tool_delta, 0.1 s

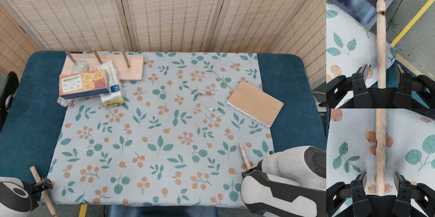R 334 743 51, -1 100 0, -98 -1 -22, 50. L -460 741 -17, 0 100 0, -79 0 -61, 50. Camera 766, -1 92 40, 100 1 0

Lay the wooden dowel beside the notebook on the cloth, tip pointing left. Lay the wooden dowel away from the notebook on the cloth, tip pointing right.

R500500500501500499499 L501501501501500499500
